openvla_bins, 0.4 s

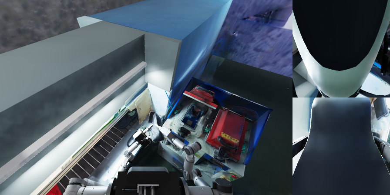R 106 255 1013, -51 -25 82, 52 67 53, 92. L 68 262 1047, 75 -65 12, 51 68 52, 78. Camera 1267, 0 -68 -73

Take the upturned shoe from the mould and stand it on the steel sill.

140 126 118 128 128 128 255 128 128 128 128 128 128 105
